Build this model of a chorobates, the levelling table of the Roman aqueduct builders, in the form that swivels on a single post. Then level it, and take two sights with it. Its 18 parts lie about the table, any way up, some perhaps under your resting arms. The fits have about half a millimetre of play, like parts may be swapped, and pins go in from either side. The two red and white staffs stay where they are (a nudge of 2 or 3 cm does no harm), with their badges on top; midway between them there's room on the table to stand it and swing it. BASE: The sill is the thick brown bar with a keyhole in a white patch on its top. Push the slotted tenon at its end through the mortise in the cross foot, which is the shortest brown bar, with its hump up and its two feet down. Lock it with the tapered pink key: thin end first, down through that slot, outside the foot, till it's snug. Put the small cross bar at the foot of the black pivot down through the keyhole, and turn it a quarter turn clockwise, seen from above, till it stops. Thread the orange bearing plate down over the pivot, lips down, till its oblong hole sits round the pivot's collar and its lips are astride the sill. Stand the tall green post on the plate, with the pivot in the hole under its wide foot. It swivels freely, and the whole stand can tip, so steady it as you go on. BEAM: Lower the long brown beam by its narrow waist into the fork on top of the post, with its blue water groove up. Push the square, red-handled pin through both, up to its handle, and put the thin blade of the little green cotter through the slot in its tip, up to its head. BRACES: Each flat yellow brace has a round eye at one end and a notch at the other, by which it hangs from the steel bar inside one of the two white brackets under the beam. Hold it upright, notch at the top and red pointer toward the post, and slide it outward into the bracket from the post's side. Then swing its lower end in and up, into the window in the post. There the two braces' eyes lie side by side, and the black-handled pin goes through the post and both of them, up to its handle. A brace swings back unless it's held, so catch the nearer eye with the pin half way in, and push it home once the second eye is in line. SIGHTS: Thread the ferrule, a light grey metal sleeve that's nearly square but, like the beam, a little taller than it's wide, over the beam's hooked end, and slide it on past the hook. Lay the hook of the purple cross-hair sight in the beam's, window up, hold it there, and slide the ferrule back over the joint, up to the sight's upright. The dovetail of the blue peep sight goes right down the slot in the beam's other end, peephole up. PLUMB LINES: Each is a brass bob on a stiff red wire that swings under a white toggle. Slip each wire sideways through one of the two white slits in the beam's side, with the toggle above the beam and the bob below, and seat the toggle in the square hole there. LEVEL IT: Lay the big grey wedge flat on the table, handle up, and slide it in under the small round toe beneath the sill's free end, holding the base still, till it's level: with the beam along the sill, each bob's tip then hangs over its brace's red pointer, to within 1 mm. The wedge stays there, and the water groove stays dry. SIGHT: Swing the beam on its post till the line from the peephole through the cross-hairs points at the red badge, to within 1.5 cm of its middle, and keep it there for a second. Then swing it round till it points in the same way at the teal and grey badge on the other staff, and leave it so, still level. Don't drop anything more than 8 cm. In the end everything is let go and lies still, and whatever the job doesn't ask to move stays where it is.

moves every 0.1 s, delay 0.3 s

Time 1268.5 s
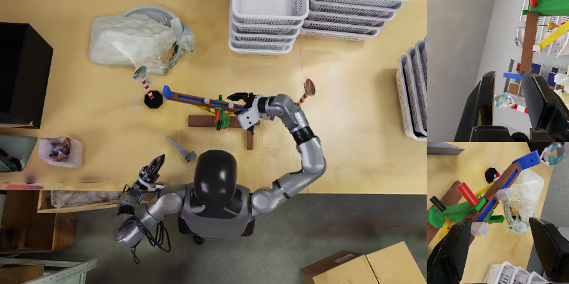C578 R516758342424563518457432560055e575737294 L460785306557461572522592533025e436772240

R488531475507471483500
R491535478507471484500
R491540480508470485500
R492541482509470486500
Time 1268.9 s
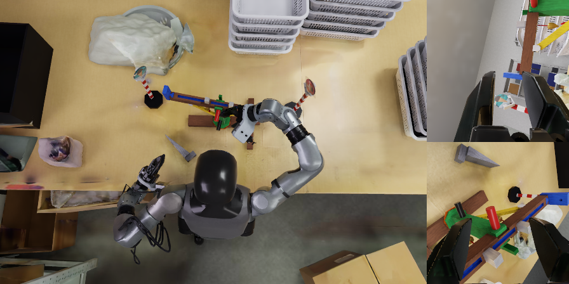C578 R512764331436577500429440538055e572736297 L460785306557461572522592533025e436772240

R492543484510471487500
R492545484511471487500
R489549483513471488500
R487550482514470488500
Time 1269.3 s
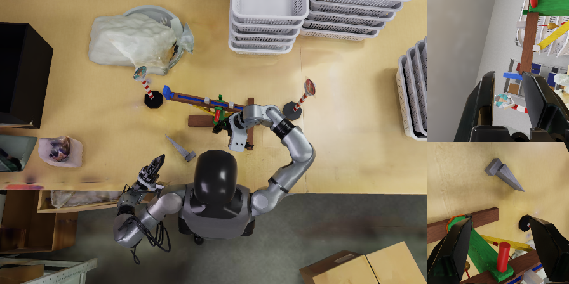C578 R508778323453587487412453503055e566738303 L460785306557461572522592533025e436772240

R482551484517473489500
R477550486519476490500
R470547490521481493500
R465543494522485495500e460526510
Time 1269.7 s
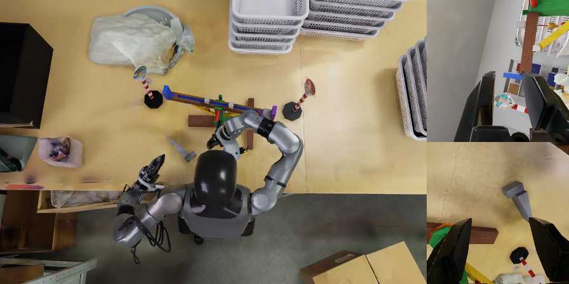C578 R504795315471595485413468464055e558743309 L460785306557461572522592533025e436772240

R468535499519491496500e463524506
R472526503517496497500
R480517506513499498500
R484514507510501499500
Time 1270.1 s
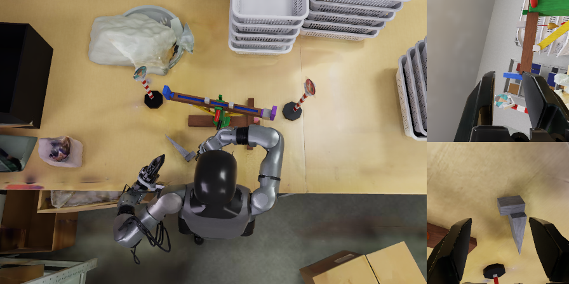C578 R492811310481598501423486437055e545751314 L460785306557461572522592533025e436772240

R489511506507501499500
R490510503505500499500
R494507503504500500500
R495506503503500500500
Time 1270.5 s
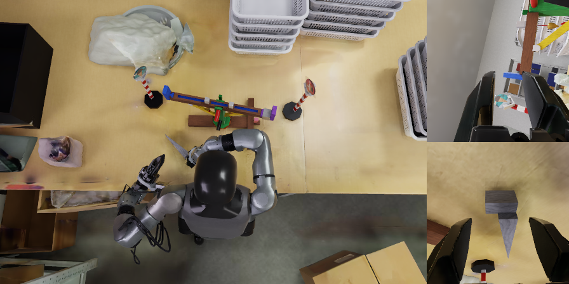C578 R484817310482597514426496433055e535755314 L460785306557461572522592533025e436772240

R498504502
R500503501
R501502500
R501502500
